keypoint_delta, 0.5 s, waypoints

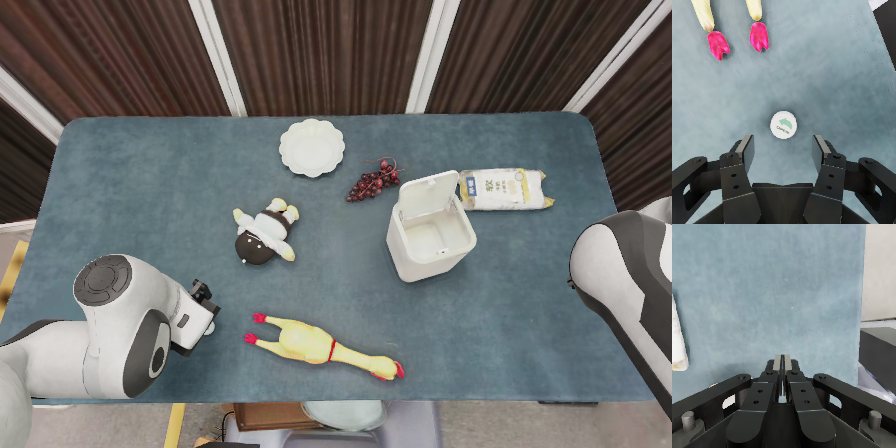R 385 617 163, 0 100 0, -6 0 -100, 1. L -288 796 127, 0 100 0, -49 1 -87, 52. Camera 872, -1 92 39, 100 1 0

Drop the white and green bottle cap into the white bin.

R522498490499500496500500505 L500500500498500496503500504
